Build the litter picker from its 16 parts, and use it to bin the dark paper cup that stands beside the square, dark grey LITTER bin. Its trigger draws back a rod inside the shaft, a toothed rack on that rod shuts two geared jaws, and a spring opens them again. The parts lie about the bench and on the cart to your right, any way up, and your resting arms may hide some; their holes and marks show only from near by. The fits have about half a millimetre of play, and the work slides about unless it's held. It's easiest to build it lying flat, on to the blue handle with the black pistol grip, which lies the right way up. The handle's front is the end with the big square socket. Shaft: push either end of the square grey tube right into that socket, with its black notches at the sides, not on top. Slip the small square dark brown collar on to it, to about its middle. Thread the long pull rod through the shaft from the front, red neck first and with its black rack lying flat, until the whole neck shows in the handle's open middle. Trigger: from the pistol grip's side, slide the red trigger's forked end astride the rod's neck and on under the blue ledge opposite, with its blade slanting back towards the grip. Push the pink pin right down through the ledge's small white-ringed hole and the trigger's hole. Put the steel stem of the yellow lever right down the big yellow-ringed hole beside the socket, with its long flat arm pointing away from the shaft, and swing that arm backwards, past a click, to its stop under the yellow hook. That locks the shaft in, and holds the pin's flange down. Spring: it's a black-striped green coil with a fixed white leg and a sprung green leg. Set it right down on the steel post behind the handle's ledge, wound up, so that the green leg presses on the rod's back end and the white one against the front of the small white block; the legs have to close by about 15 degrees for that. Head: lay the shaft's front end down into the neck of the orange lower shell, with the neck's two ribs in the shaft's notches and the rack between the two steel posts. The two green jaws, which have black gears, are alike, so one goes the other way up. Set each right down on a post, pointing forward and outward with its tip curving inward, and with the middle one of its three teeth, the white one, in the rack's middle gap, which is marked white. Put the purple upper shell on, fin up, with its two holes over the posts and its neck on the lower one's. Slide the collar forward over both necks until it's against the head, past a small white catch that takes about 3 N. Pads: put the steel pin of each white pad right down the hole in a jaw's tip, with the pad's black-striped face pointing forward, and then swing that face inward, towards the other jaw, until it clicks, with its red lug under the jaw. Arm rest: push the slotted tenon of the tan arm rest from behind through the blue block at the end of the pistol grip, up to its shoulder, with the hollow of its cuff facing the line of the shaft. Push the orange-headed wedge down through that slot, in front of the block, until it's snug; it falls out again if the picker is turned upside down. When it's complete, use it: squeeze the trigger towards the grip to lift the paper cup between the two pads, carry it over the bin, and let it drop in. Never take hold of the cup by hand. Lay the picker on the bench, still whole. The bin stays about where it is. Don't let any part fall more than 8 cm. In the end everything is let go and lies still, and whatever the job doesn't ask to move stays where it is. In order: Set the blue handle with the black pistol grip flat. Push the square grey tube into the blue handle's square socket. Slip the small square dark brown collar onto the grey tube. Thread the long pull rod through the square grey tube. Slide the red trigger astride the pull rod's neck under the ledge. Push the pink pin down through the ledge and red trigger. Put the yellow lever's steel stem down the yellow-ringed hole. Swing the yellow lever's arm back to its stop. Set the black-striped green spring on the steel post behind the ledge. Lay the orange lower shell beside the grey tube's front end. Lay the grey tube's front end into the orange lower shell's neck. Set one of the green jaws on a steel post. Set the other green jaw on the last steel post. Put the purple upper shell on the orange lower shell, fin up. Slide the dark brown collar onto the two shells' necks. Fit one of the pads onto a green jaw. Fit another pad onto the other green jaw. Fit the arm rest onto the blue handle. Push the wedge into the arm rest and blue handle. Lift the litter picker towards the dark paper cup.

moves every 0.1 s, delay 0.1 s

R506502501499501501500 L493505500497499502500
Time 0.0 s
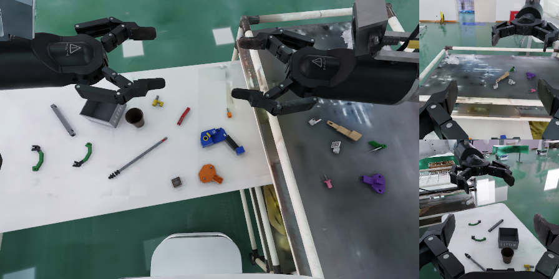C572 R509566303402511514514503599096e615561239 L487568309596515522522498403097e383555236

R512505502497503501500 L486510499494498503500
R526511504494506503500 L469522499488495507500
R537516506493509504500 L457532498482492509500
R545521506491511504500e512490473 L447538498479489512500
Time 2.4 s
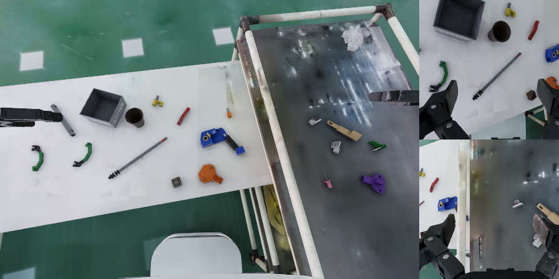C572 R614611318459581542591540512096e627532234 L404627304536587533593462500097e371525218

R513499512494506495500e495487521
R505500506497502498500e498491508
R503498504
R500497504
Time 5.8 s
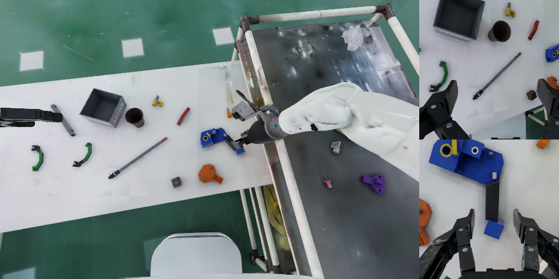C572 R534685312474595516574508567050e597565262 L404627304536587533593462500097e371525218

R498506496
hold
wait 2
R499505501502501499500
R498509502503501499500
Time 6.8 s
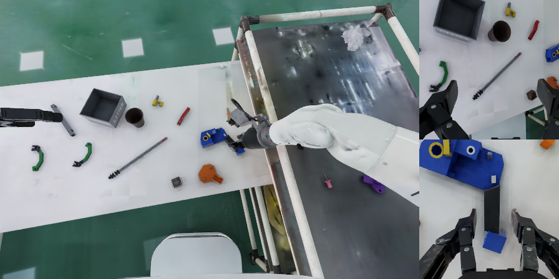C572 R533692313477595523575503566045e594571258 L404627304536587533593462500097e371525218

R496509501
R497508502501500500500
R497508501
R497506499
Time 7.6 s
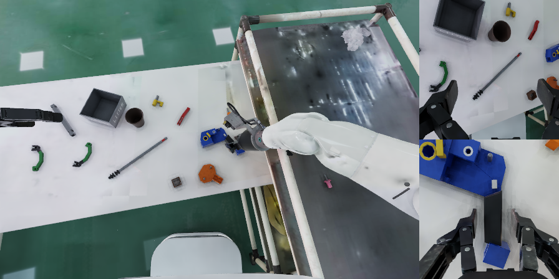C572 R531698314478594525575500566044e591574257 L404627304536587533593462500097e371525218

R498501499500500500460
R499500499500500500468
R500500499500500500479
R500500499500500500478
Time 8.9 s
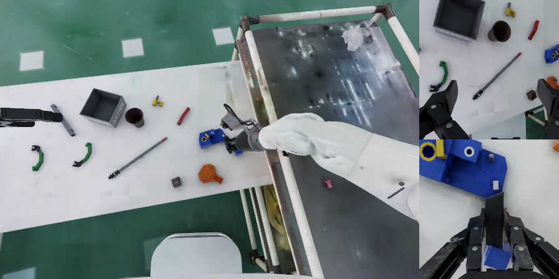C572 R528698313478594524574500567022e588575258 L404627304536587533593462500097e371525218

R463488502500493501490
R466491502501494501490
R471494502501495500490
R476496501500496500490
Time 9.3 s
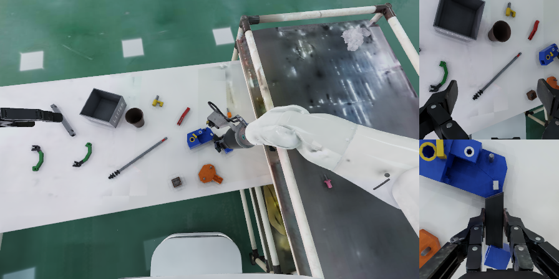C572 R516694313475594522569500573022e583575262 L404627304536587533593462500097e371525218

R479496502500496500490
R483497501501497500490
R486497501501497500490
R489499500
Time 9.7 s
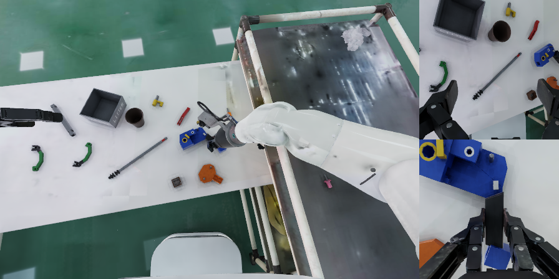C572 R510693314475594522566500576022e578576265 L404627304536587533593462500097e371525218

R490500501
R490500501500498500490
R490499501
R491499501501498501490
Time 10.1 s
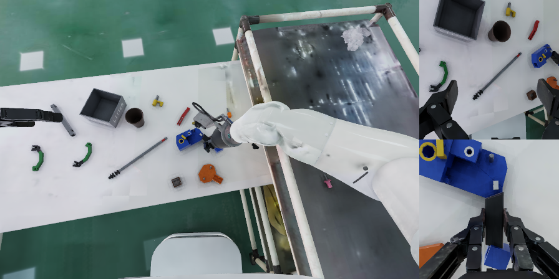C572 R507694313475594521564500577022e575576265 L404627304536587533593462500097e371525218

R494499501
R496500501
R498500501
hold
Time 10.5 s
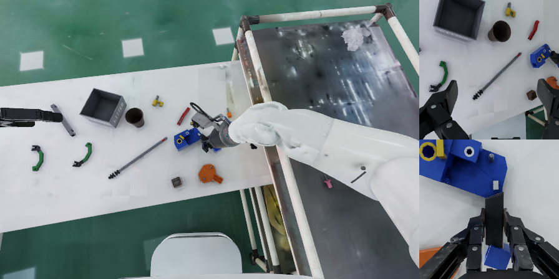C572 R505694313474594521563500577022e575576265 L404627304536587533593462500097e371525218

R498499500
R498499500
R498499500
hold
hold
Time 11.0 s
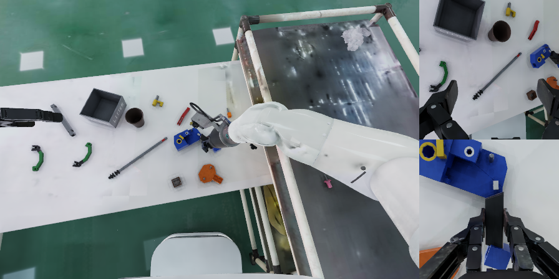C572 R505694313474594521563500578022e575576265 L404627304536587533593462500097e371525218

R499502500
R500504501
R500507500
R499508499
R499508498499500499490
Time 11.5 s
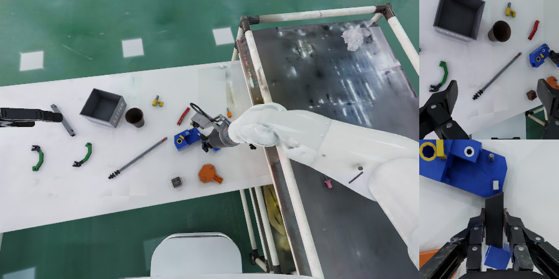C572 R505695314474594522563500578022e574577265 L404627304536587533593462500097e371525218

R499505499
R498504500
R499504501
R499503500
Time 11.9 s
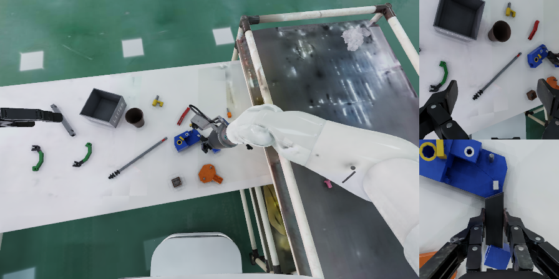C572 R505698314475594521563499578022e572577265 L404627304536587533593462500097e371525218

R499502499
hold
hold
hold
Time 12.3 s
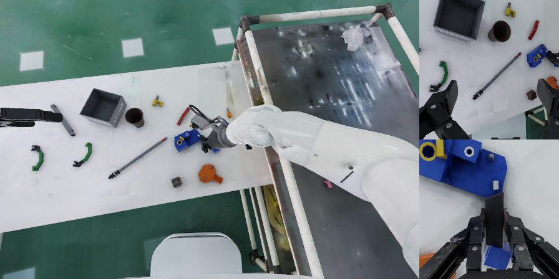C572 R505698314475594521563499578022e572577265 L404627304536587533593462500097e371525218

hold
R499500499500500500522
R500499499500500500522
R500499499500500500519
R502501499500500500506
R503501500
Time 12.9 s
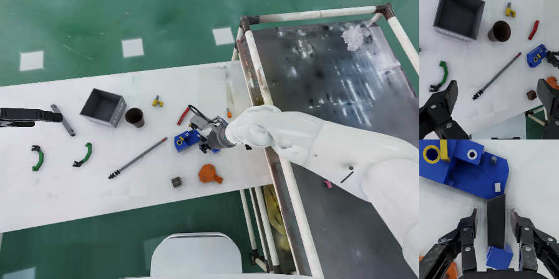C572 R504698314474594521563500578042e572577265 L404627304536587533593462500097e371525218

hold
hold
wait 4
R501495499
R502491498
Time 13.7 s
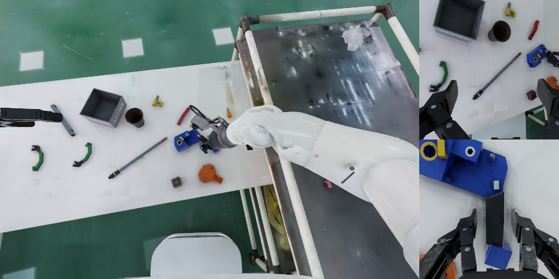C572 R504698313474594521562500578043e573577265 L404627304536587533593462500097e371525218

R507482497499499499500
R510475496499497499500
R509475498501488499500
R510481499504479497500
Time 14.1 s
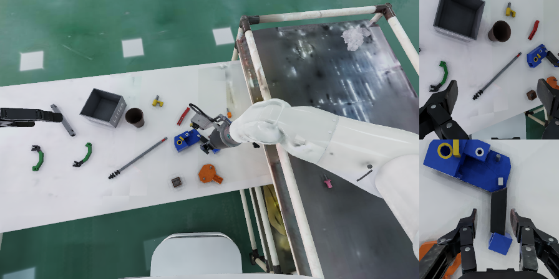C572 R505690311473594519557500582043e577574267 L404627304536587533593462500097e371525218

R509488500508469496500
R505491501510462496500
R505494502512461497500
R504495504513461497500
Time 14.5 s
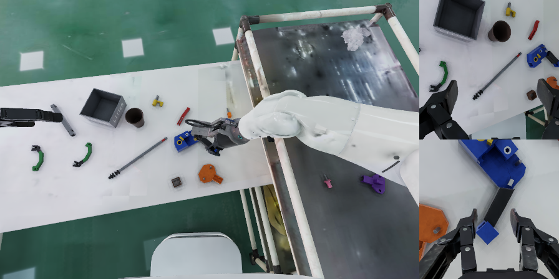C572 R507686309469594516511487599043e583567270 L404627304536587533593462500097e371525218

R505497502514461496506
R504497503515461496506
R503497502516461497505
R503498501516462497500e511494497
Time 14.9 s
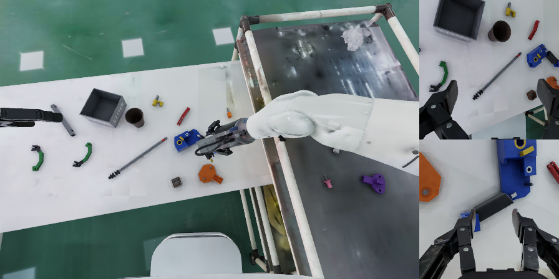C572 R508685309464592516453468582048e587562271 L404627304536587533593462500097e371525218

R503498501517462496500e510496497
R503499500517462496500
R503499499518462496500
R503498503518463496500
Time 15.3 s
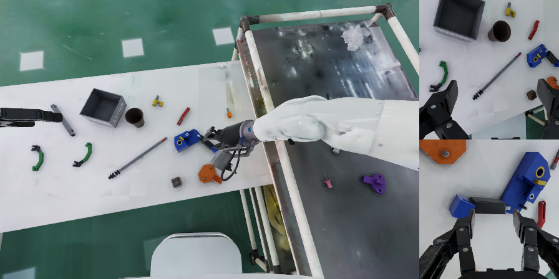C572 R509685309460590517416456532049e591560271 L404627304536587533593462500097e371525218

R502498501519463495500
R502498503520464496500e506494500
R501499501521463495500
R504501501520465494500
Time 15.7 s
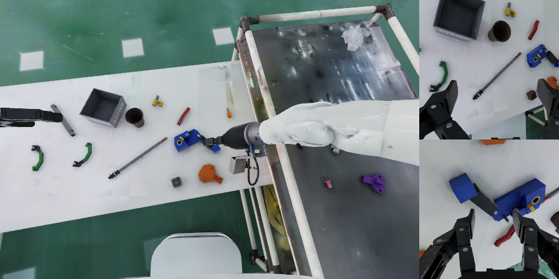C572 R509684309456588519413462470049e593556272 L404627304536587533593462500097e371525218

R502501501521465494500
R501502503520468494500
R501503501515478495500
R500503500510486496500e504508492
